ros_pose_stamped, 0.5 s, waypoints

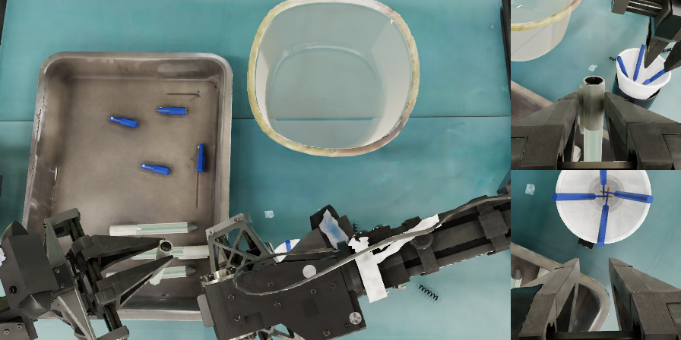R -112 -18 149, 17 -17 -97, -90 -43 -8, 21. L -85 104 183, 41 -85 -34, -88 -47 11, 17. Camera -157 -4 812, 26 0 -97, 1 -100 0
right_pose: {position: {x: -0.1123, y: -0.0182, z: 0.1488}, orientation: {x: 0.837, y: -0.534, z: 0.118, w: 0.025}}
right_gripper: {position: 0.0210}
left_pose: {position: {x: -0.0848, y: 0.1044, z: 0.1825}, orientation: {x: 0.716, y: -0.394, z: 0.470, w: 0.333}}
left_gripper: {position: 0.0166}

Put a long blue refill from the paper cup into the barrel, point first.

right_pose: {position: {x: -0.1085, y: -0.0165, z: 0.1406}, orientation: {x: 0.810, y: -0.571, z: 0.105, w: 0.079}}
right_gripper: {position: 0.0218}
left_pose: {position: {x: -0.0849, y: 0.1043, z: 0.1826}, orientation: {x: 0.716, y: -0.394, z: 0.470, w: 0.333}}
left_gripper: {position: 0.0000}
